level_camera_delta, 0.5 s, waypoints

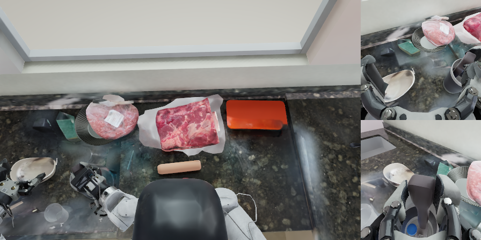R -369 1061 322, -78 6 62, 62 0 78, 40. L -506 972 304, 29 28 92, 95 0 -30, 120. Camera 1262, 0 90 44, 100 0 0

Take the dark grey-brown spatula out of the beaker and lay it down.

R501461500500496499460 L500500500500500500500
